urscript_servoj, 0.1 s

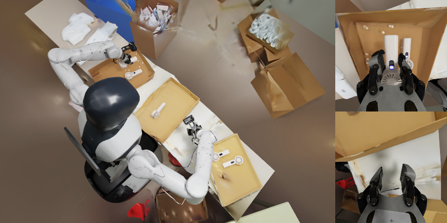R joints 43 -22 -58 -105 -22 -42 21, 384 -258 112, 11 54 -83, 98 -20 0, 50. L joints -15 -3 23 -106 1 6 -50, 412 438 120, 39 -7 -92, -18 -98 0, 35. Camera 72 -350 1423, 20 21 -96, 73 -68 0
servoj([0.7562, -0.3763, -1.0122, -1.8249, -0.3851, -0.7371, 0.3673]) # right
rq_move(149) # right
servoj([-0.2536, -0.0439, 0.4007, -1.8415, 0.0110, 0.1119, -0.8660]) # left
rq_move(181) # left

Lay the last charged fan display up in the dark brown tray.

servoj([0.6912, -0.4693, -0.9592, -1.8002, -0.5131, -0.7984, 0.2458]) # right
rq_move(150) # right
servoj([-0.2498, -0.0307, 0.4055, -1.8316, 0.0196, 0.1021, -0.8615]) # left
rq_move(219) # left
